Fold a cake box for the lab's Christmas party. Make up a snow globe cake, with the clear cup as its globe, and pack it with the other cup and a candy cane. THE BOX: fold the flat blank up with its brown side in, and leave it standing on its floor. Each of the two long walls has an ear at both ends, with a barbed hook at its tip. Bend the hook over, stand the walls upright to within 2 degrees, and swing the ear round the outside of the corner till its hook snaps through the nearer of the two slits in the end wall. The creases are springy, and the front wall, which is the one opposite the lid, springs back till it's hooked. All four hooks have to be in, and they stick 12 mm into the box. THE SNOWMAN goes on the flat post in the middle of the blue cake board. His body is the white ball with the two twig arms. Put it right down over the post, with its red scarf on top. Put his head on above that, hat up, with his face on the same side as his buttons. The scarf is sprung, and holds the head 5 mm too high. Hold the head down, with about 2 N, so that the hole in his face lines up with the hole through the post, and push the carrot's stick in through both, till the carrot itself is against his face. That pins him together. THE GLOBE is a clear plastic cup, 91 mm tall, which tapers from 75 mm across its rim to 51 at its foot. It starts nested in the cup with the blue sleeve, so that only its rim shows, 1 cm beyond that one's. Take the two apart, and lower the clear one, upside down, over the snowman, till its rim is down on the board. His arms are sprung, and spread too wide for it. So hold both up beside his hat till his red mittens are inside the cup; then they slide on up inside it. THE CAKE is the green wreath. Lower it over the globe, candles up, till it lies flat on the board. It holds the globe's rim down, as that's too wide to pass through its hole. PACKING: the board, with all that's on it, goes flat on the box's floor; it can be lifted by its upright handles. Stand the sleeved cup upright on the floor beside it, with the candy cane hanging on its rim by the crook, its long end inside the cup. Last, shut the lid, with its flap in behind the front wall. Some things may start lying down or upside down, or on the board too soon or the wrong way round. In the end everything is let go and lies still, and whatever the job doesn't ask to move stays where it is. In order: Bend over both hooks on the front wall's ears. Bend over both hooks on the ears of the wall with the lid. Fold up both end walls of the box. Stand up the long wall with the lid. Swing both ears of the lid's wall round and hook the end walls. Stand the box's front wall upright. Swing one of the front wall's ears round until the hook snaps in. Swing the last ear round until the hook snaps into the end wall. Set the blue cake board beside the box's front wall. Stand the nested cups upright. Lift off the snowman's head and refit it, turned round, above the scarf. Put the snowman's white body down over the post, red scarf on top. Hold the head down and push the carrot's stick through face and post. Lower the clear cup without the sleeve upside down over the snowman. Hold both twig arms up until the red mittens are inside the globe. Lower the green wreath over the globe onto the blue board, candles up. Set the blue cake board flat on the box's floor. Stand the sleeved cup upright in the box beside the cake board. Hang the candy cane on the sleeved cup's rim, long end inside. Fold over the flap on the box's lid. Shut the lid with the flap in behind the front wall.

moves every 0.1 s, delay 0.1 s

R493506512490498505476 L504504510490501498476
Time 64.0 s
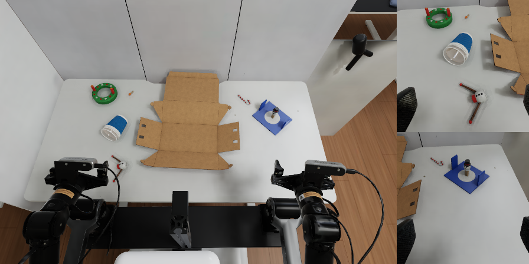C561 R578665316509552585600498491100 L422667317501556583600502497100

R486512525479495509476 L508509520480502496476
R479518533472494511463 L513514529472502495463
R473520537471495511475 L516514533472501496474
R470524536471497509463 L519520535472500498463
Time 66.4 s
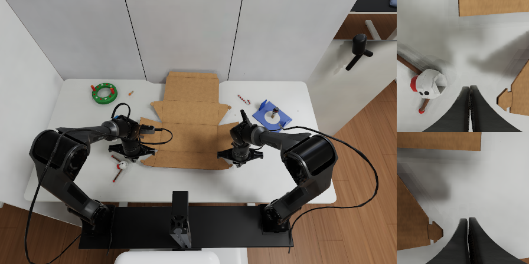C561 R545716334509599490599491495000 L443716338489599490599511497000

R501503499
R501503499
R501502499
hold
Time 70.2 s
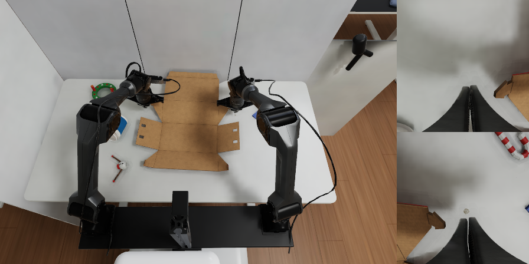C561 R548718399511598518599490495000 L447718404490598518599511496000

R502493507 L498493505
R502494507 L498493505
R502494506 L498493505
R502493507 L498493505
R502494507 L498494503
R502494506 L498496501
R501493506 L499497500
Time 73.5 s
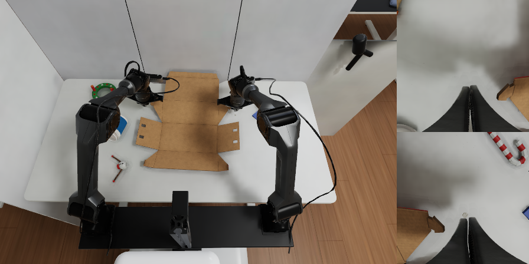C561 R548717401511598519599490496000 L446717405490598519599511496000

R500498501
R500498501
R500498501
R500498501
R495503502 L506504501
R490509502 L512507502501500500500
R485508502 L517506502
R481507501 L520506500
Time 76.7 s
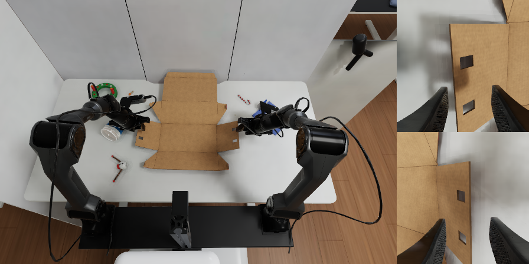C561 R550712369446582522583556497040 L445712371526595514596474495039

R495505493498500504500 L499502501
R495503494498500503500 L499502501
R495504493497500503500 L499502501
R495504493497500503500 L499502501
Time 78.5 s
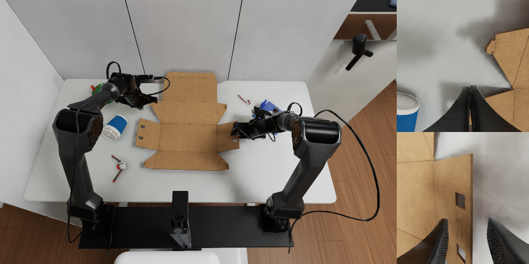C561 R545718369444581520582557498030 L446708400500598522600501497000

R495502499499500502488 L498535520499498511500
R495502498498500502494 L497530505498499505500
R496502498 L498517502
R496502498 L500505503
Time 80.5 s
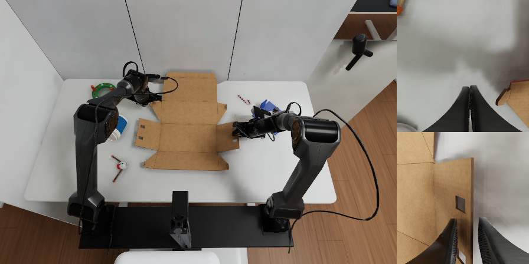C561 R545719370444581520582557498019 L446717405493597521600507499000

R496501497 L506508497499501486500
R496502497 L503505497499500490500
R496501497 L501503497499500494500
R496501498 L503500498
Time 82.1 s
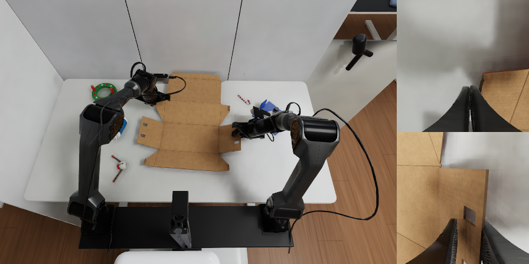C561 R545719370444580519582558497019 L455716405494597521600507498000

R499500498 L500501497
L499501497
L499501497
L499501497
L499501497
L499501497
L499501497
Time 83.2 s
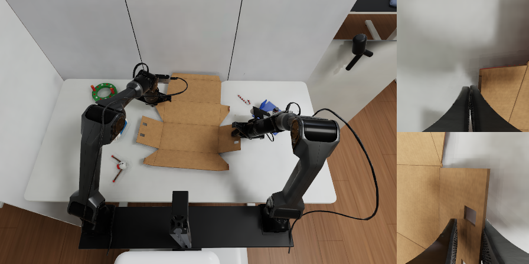C561 R544719369443580519581558497019 L455717404492597521600508498000

hold
hold
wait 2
R500495495500503500493
R500491489500506500493
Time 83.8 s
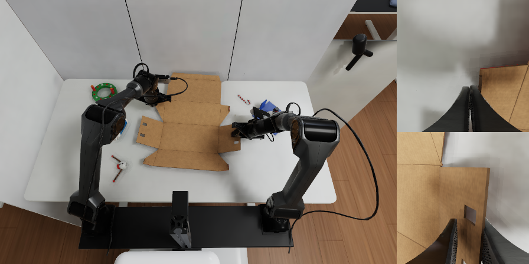C561 R544719369443580519581559496016 L455717404492597521600508498000

R497487492501505500494
R495486498502503498495
R493486503502501498487
R492487504502500497488
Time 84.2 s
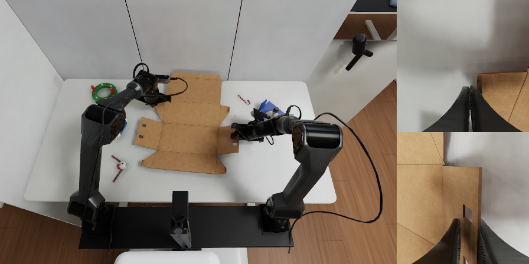C561 R541715366442579520579561491006 L455717404492598521600508498000

R493488505502500496500
R494490505502500494500
R497493506503500494500
R501496507503500495500
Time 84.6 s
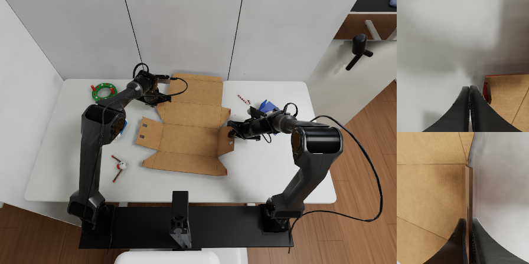C561 R538711365443580519580559491002 L455717404492598521600508498000

R503498507503500496499 L502498505500502501500
R504498507503500497499 L505497510500505503500
R504498507504500497499 L508497509500505503500
R504498507504500497499 L509499506500504504500
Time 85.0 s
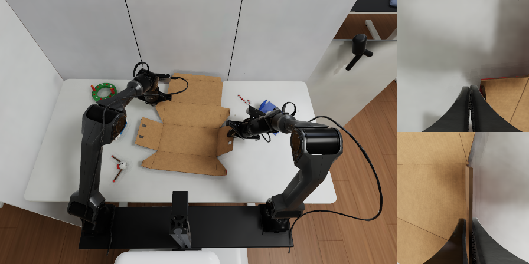C561 R537711365443580519580559491002 L456716406491597521599510496000

R504498507504500497499 L509502502500502504500
R504499506504500497499 L509504501500501504500
R505498506504500497499 L507504501
R504498506504499497499 L507503501
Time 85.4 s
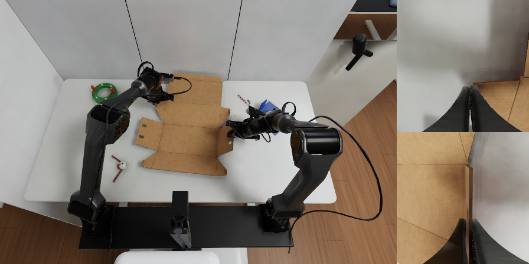C561 R537711365443580519580559491002 L457716406487597521599514493000

R504498506503499497499 L506503501
R504498506504500497499 L506503501
R505498507504500497499 L506503501
R504498507504500497499 L506503501
R504499506504500497499 L493501502500500498500
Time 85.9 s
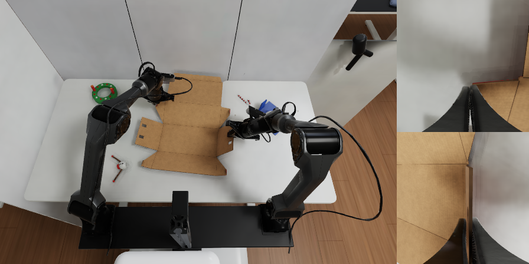C561 R537711365443580519580559491002 L458716406487597521599515493000

R505499506504500497499 L480498503500500496500
R504498506504499497499 L473487498500500495514
R504498506503499497499 L471474493500500494506
R504499506503500497499 L478473478500500490509
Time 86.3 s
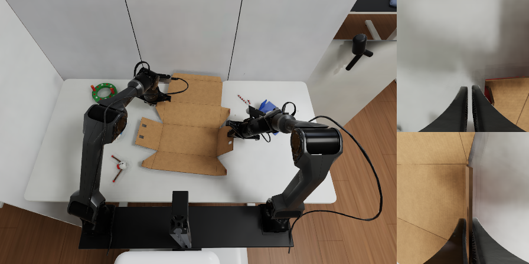C561 R537711365443580519580559491002 L452714405490598518599511494008

R504498506503500497499 L485480464500501486505
R504498506503500497499 L489490451499501483517
R504498507503500497499 L490494447499500482513
R504498507503500497499 L490494443499500480520
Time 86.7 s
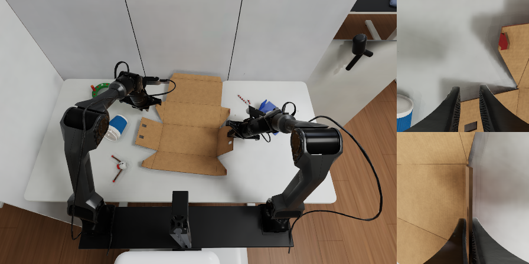C561 R537711365443580519580559491002 L448710389506599515600495493023

R504498507503500497499 L490493441499500479515
R504498506503500497499 L493503457500500484511
R504498506503500497499 L496514474501499489500
R504499505503501498499 L497512492502499495500
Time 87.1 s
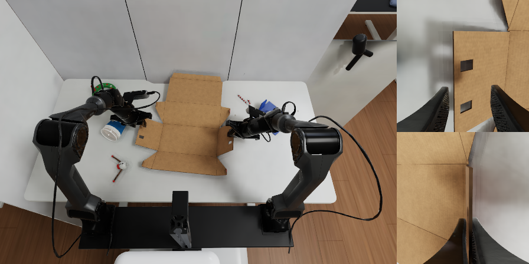C561 R537711366444580519581559491002 L446711372525596512597476494039

R504499505503501498499 L497506499503499498500
R503499505503500498499 L496501502
R504499504503500498499 L496500502
R504499504503500498499 L496499502
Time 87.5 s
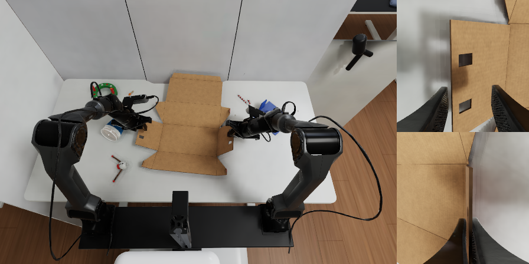C561 R538711366444580519581558491002 L446712372526596513596474493039

R504499504503500498499 L496499502
R503499504502500498499 L497499502
R503499504502500498499 L497499502
R503499504 L497499502
R503499504 L497499502
R503499504 L497499502
R503499504 L497499501
R503499504 L498499500
R503499504
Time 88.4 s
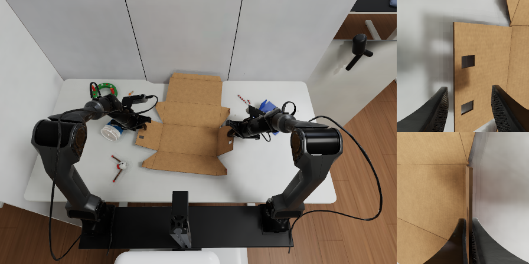C561 R538711366444580520581558492002 L446713372526595514596474494039

R503499504
R502500504
R502500503
R501499502
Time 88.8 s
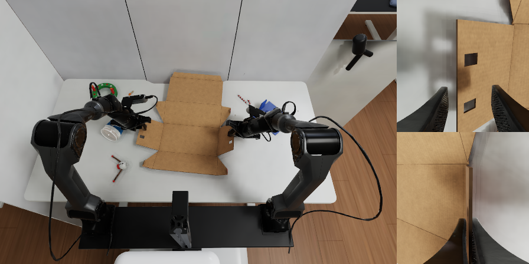C561 R538711366445581520581558492002 L446712372526595514596474494039

hold
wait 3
L501508501500501500500
L503516502
L505523502500502500500
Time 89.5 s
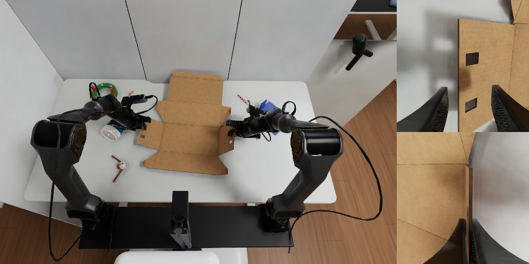C561 R538711366445581521582557492002 L446713373527595516596474493039

L506528501
L505521500498502500496
L504513499
L503507498
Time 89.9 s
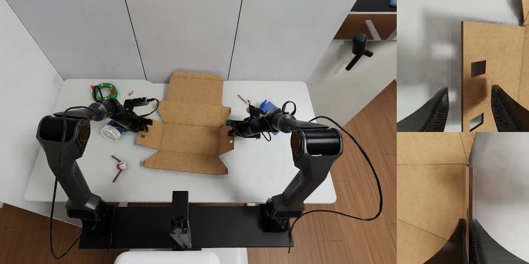C561 R538711366445581521582557493002 L446719373527595515596474493037

L503505499
L503505499
L503505499
L503504499499501500495
L503504499499501500495
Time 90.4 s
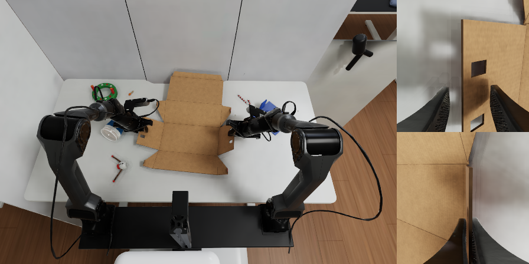C561 R538711366445581521582557493002 L446719373527595515596474492035

L502503500
L502503500
L501503500
L501502500
L505496499499501500488
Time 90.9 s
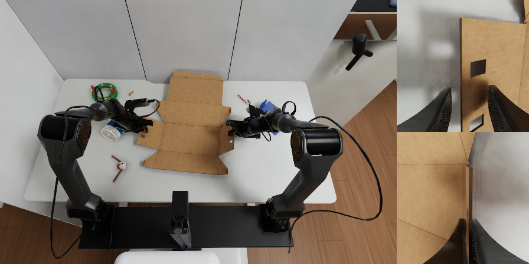C561 R538711366445581521582557493002 L447719373527595515596474492033

L509489499499500500488
L514484498499500500488
L516480498500500500493
L519480498500501500491
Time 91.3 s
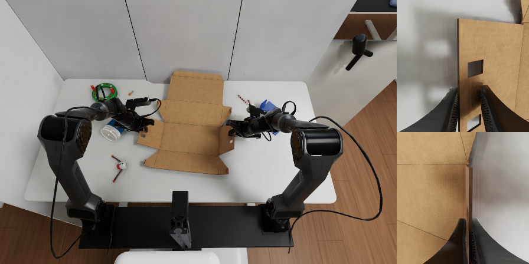C561 R539711367446581521582557493002 L448717373526595515596475493019

R498500499 L522480496499501499492
R493497502499499493499 L524483493498500499493
R488494505499499484499 L524486490498498499495
R483492507498498478499 L525488488498497499489
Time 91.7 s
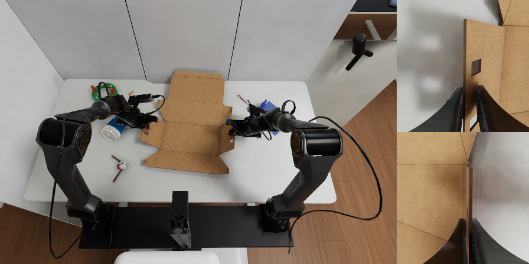C561 R538710368452585521586551493002 L453712373526595517597475494010

R481492508499497476499 L525489488498497499490
R480494507499496475499 L525493488498496505493
R480496506498495475499 L521498488497495511495
R480498505498495474499 L518502488497494519500
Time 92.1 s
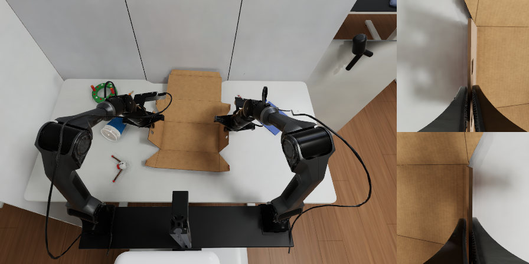C561 R533708371476595519597525496002 L460707372522596520598479496003

R480499504498495474499 L516504488496493523500
R484502500498497478499 L514506490496494521500
R488503497499498481499 L509507492497495518498
R490503496499499485499 L507508493497497516499
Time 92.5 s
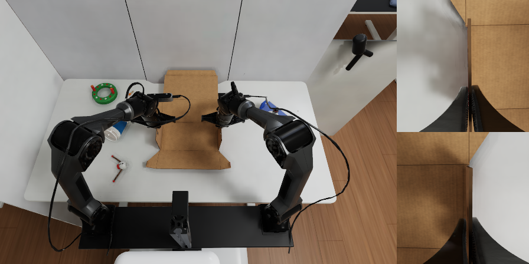C561 R527707373500598517600500499002 L465706371500598520600500499003

R491502496499499486499 L506508494497497515499
R494502497499499490499 L503508495497497511499
R497502497499499494499 L500507495497497507499
R498502497499498496499 L498507495497497504499
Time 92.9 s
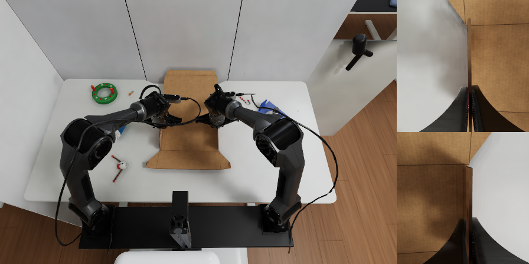C561 R525707373510598517599490499002 L468706371490598520599510500003

R499502496499498497499 L498507495497497503499
R499502496499499498529 L498507495498497503529
R499502496499499498529 L498507496498497503529
R500502497499499498520 L498506496498498503520
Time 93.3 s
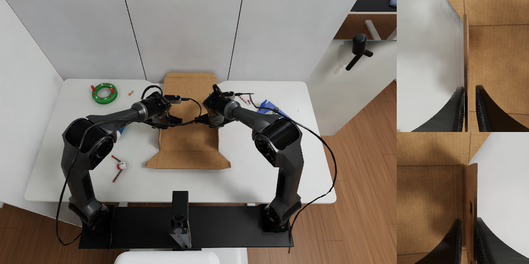C561 R524707373510598518599490500027 L468707370489598518599511501027

R502503498 L498504498
R503503498 L498502498
R503503498 L498502499
R503503498 L498502499
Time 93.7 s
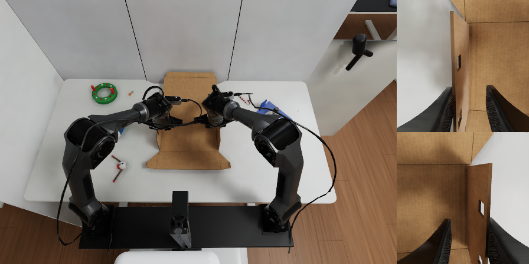C561 R524707373510598518599490500030 L468708369488598518599512501029

R503503498 L498502499
R503503498 L498502499
R502503498 L498502499
R502502498 L498502499
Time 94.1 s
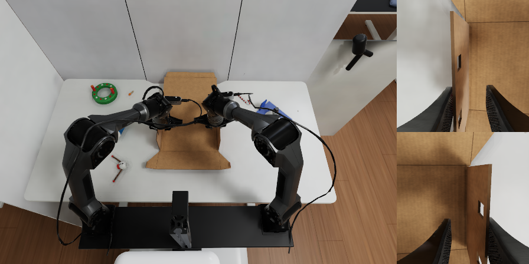C561 R524708373511598518599489501030 L468708369488598518599512501029

R501501498 L498502499
hold
R501501498
R502501499
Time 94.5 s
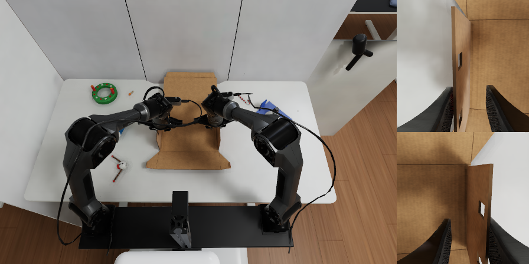C561 R524708373511598518599489501030 L467708369487598516599513502029

R502500499
R502500499
R502501499
R502501499
R502500499
R500483496 L503483497
R498466494 L506466493
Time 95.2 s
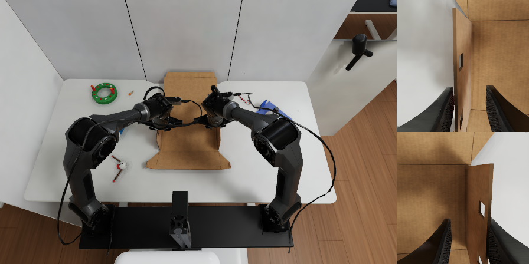C561 R524707373511598518599488501030 L467708369486598516599514502029

R502463506501499508521 L514463492503502498521
R506467520502498516521 L521467493505504496521
R511477533502497522533 L528477494507506494533
R512481543504497526523 L530482495508506494523
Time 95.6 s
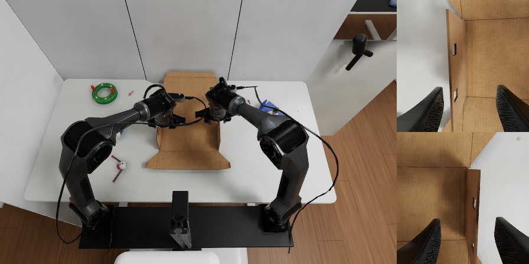C561 R526698376500599517600499502061 L473698367488597520599513499060

R508485548505497528530 L534485496510507493531
R504488551506496530519 L537485499511507492521
R497498553506496531518 L547490498514509491520
R493507554506496532510 L554495497516511490511
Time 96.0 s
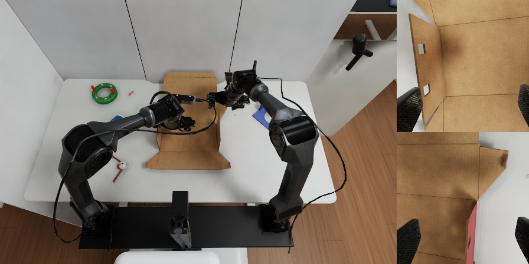C561 R528695392469593520595530506094 L484696365495595530599508492094

R487516557506496533506 L554504497516511490506
R483521559506496534500 L548516497513510491500
R479524553506497530500 L529527498508506495500
R475524545505498525500 L514533499504503497500
